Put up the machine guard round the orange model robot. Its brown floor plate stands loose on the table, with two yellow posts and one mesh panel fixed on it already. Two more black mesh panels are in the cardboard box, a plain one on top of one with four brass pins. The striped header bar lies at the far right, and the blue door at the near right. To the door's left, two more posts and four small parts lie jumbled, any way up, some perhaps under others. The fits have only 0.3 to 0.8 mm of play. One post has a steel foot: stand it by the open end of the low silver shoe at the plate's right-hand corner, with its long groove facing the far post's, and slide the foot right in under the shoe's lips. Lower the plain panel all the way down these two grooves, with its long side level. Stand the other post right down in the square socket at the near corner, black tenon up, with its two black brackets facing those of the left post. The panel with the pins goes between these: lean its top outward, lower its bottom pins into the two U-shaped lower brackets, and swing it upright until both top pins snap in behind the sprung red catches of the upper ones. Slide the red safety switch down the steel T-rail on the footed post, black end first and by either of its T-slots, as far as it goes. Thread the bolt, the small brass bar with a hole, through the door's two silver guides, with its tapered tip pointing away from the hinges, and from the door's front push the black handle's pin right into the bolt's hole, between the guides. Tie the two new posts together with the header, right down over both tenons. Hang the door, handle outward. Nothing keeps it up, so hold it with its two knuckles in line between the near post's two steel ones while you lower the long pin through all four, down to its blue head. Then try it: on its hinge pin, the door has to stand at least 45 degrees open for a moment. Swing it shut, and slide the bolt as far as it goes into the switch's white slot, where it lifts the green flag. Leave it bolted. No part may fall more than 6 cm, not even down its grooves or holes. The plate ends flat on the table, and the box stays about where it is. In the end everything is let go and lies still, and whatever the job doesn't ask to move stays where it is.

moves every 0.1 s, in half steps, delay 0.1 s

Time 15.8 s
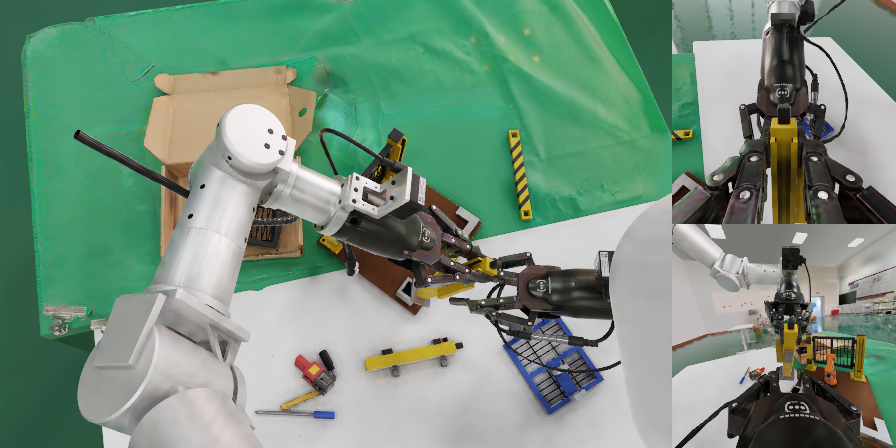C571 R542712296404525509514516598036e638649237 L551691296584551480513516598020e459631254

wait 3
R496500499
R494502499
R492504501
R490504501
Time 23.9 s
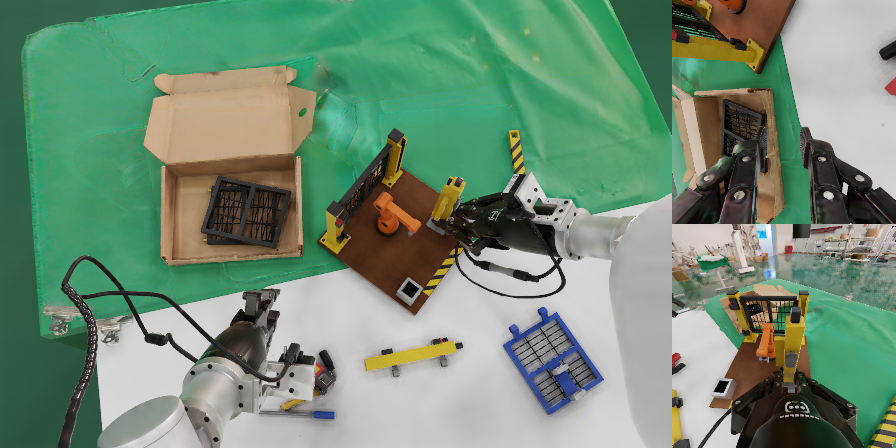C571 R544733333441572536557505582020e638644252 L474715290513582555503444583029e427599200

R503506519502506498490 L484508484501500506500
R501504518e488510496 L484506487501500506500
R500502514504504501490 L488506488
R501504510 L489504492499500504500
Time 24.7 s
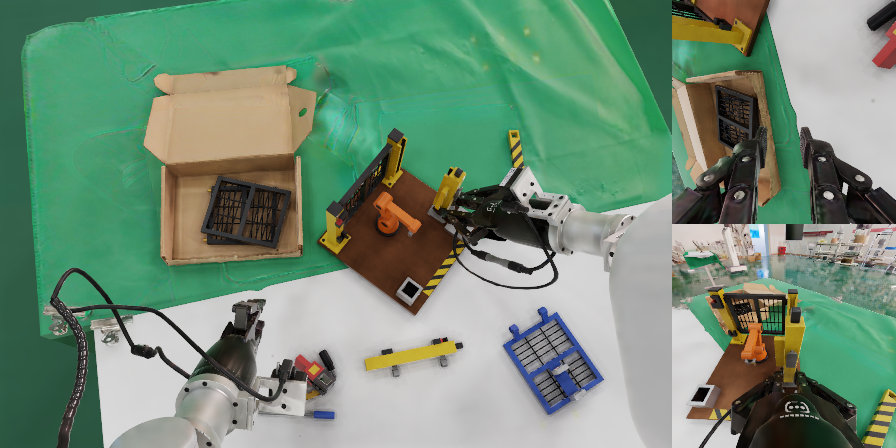C571 R546735339444572542561501579020e635646251 L467717287506582557508442581029e427598199

R495500503 L501504492
L501502496
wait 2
R497502504
R498506502
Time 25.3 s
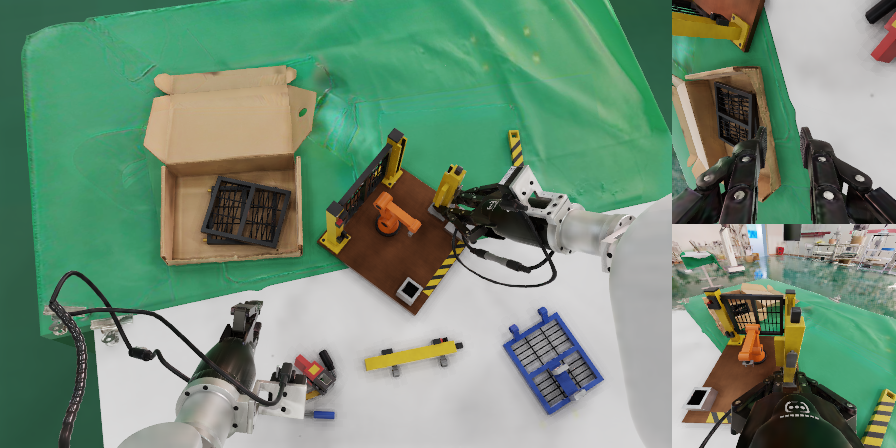C571 R546735340444571543562501578020e634646251 L468717286506582557508443581029e427598199

R498508500
R498508500
R498508498
R500506498
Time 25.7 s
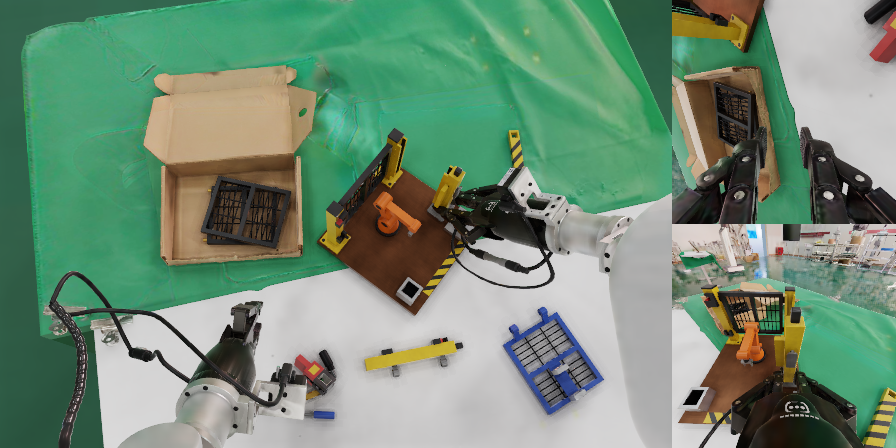C571 R546737340444571543562501578020e634647251 L468717286506582557508443582029e427598199

hold
R500504498
R498504498500500502514
hold
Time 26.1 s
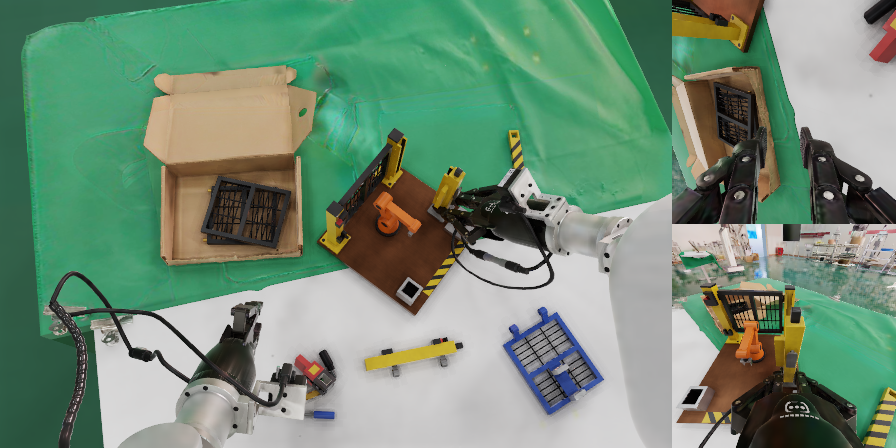C571 R546737340444571543562501578020e634647251 L468717286506582557508443582029e427598199

hold
R501504496500498498494
R501502496500498500491
R500500498500500500493
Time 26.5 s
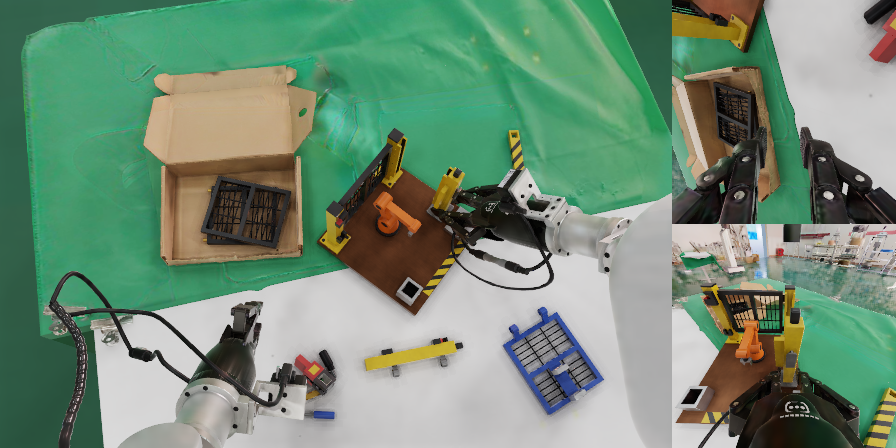C571 R545738339444571543562502579028e634647251 L468717286506582557508443582029e427598199

R504502503
hold
hold
hold
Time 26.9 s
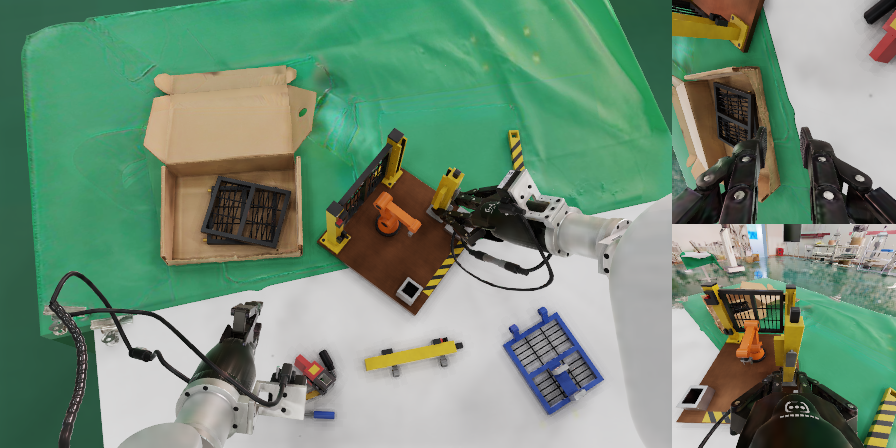C571 R545738339444571543562501579024e634647251 L468717286506582557508443582029e427598199

R500500500500500500476
R500500500500500500476
R500500500500500500480
R500500500500500500480
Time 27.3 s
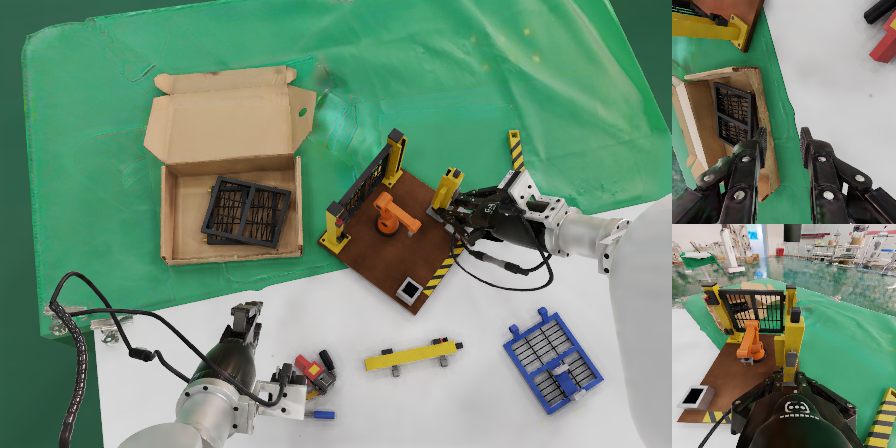C571 R545738339444571543562501579020e634647251 L468717286506582557508443582029e427598199

R500500500500500500480
R500500500
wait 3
R502500500
R502500498
R507500497
R509500495
R509500495
R509500495
R511500496
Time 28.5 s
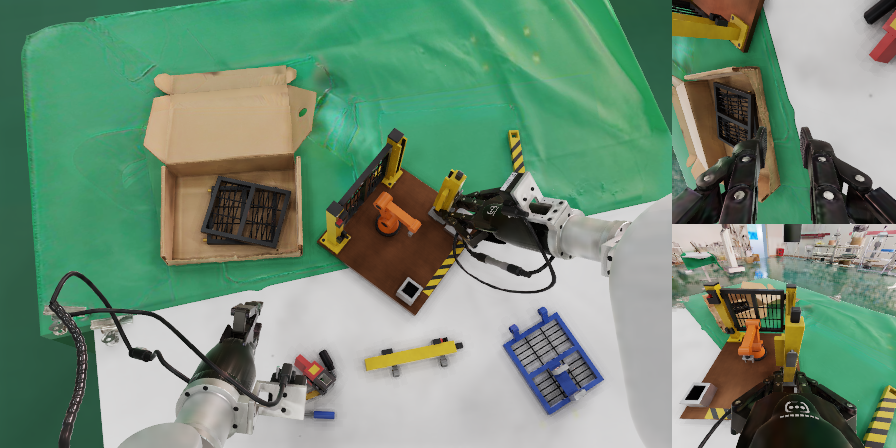C571 R547738338444571543562501579020e635646250 L468717286506582557508443582029e427598199

R511500496
R508500497
R509500495
R509500493
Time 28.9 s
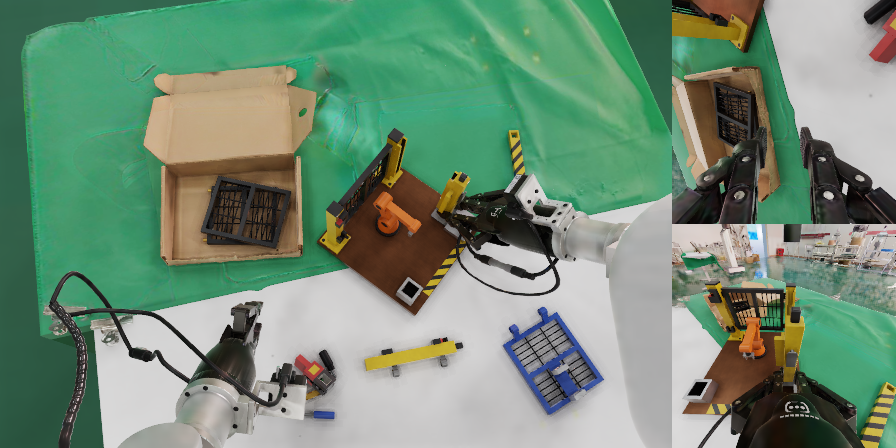C571 R548738337444571543562501579020e636646249 L468717286506582557508443582029e427598199

R511500494
R509500495
R509500495
R511500494
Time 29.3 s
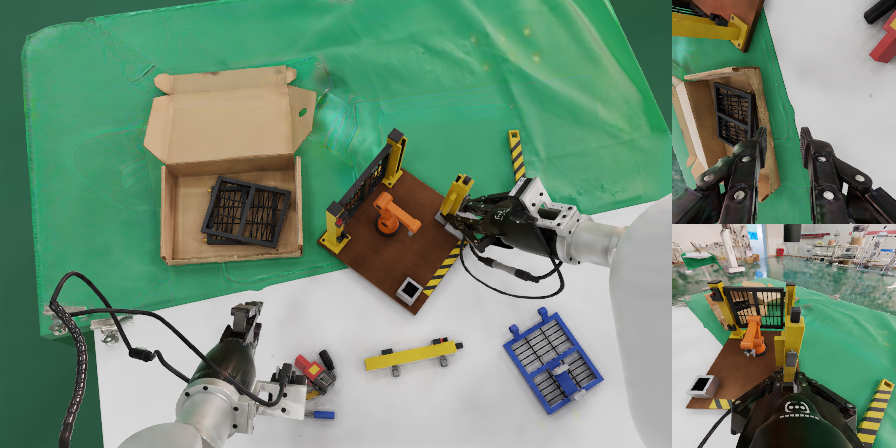C571 R549738336444571543562501579020e638646248 L468717286506582557508443582029e427598199

R511500494
R509500495
R509500493
R511500494
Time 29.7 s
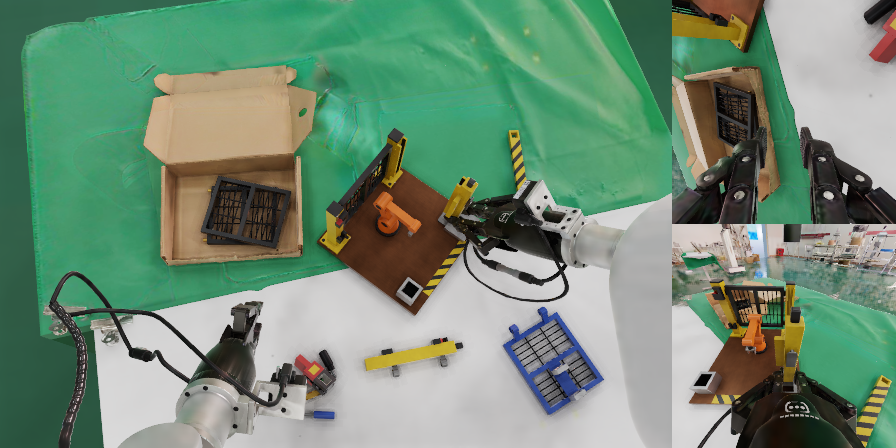C571 R551738335444571543562501579020e639645247 L468717286506582557508443582029e427598199

R511500494
R509500495
R509500495
R511500494
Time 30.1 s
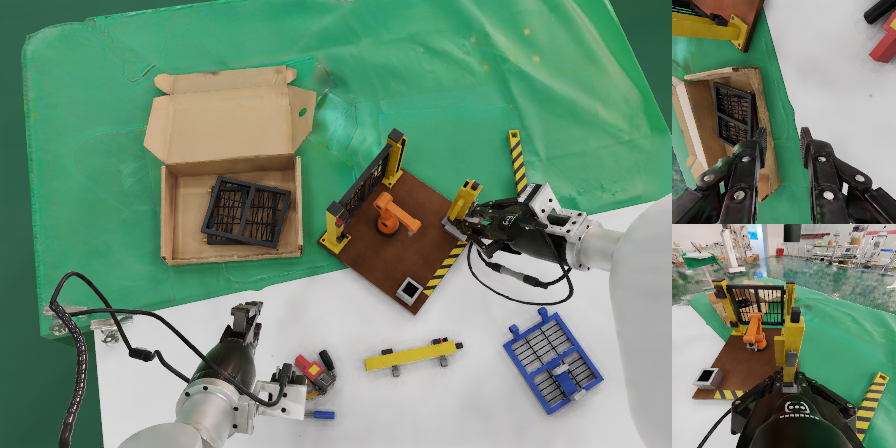C571 R552738334444571543562501579020e640645246 L468717286506582557508443582029e427598199

R511500494
R509500495
R509500495
R507500497
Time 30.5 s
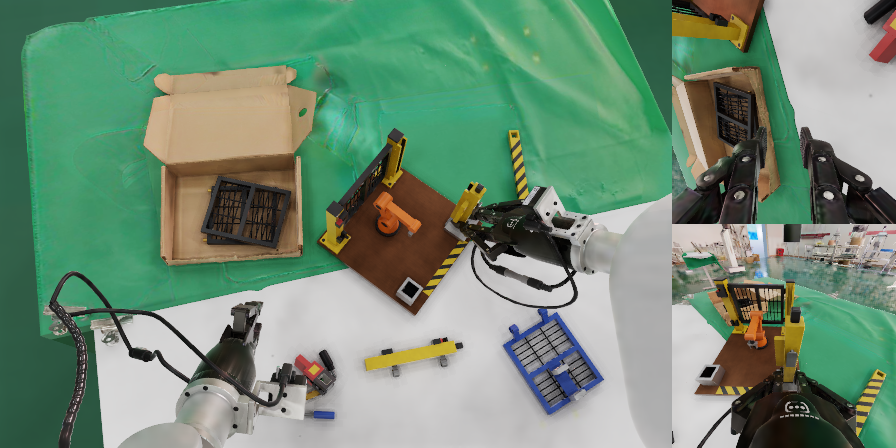C571 R554738333444571543562501579020e642644246 L468717286506582557508443582029e427598199

R507500497
R504500499
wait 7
R504500501500500500514 L487490508499504506491
R504500501500500500508 L473480516498508514491
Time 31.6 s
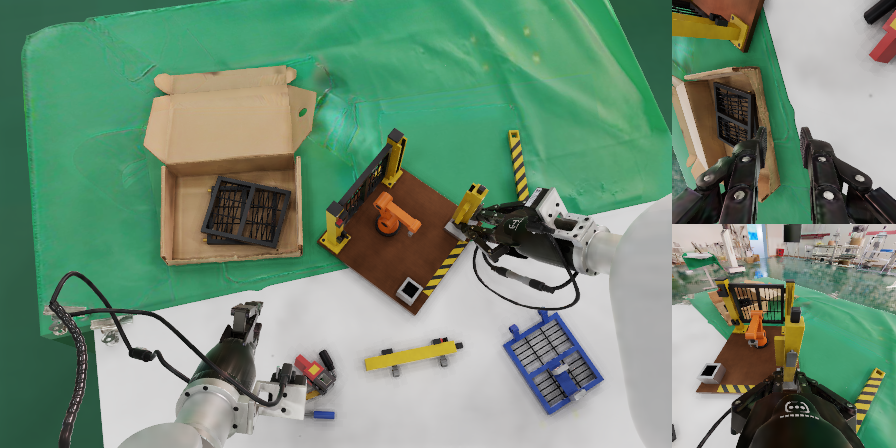C571 R554738332444571543562502579021e642644245 L467717286506582556509443582028e427597199

R507494497500500500506 L457464532501512520494
R507488491 L450456539502514525500
R509488491 L452460535503512521500
R514480486 L457462534501512520500
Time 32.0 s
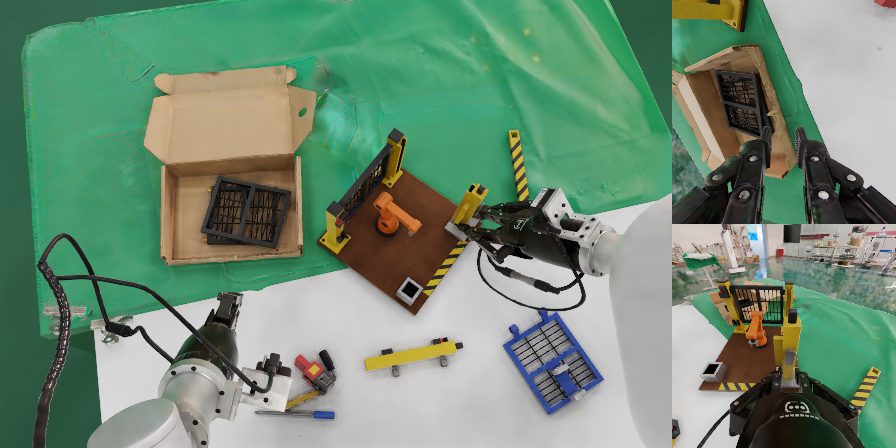C571 R556736331444571543562501579028e645642244 L458711291498583555526447581021e427594199

R521472483 L448458537500514524500
R521476483 L454460536501512520500
R516462476502500502500 L455466534501512520500
R513444470503502505500 L450468535498516524500
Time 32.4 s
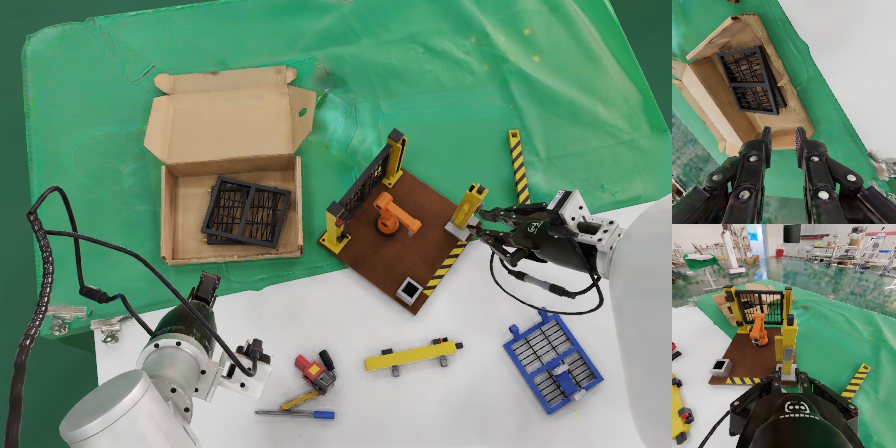C571 R560731329444570543562502578028e649639241 L450705296492583555541453578021e427593199

R510452475 L461474529499512518500
R503454466505502505500 L470480528498510514500
R504448458507504507500 L470490522494514515500
R504446446506506511500 L467486530495516518500
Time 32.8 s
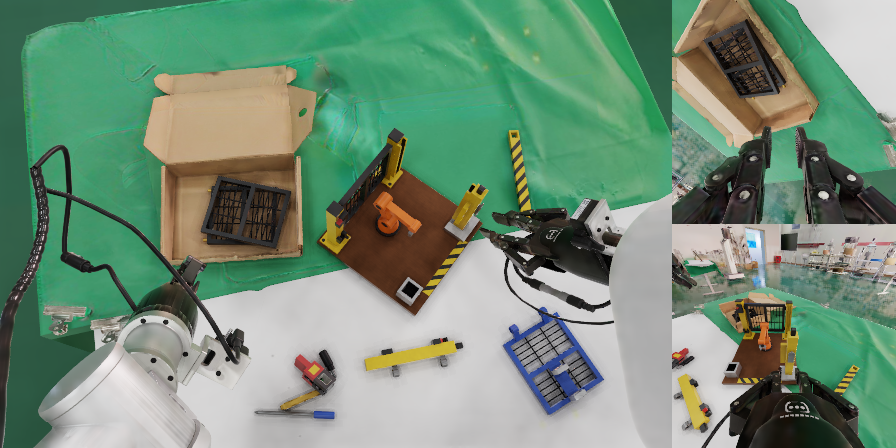C571 R562720323443567547564500577028e656634234 L443701300487584553555462574021e427594200

R503468466505504507500 L479490519499508510500
R505496454507504509500 L479494521496510512500
R509504441510508514500 L472500524489520519500
R511518441505504509500 L476496525494514513500
